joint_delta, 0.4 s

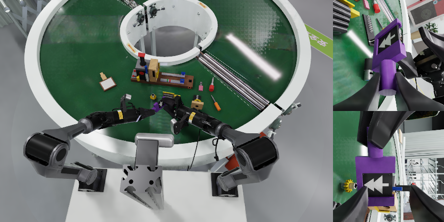R joints 28 88 -31 -44 -47 -57, 293 -24 161, 53 82 -21, 20 13 97, 49. L joints -19 84 -31 70 -49 -106, 261 40 143, 36 -88 -32, -28 -43 86, 18. Camera -145 -39 921, 47 1 -88, 4 -100 1

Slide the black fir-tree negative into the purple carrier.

R488494513486489512501 L498500504495503504482
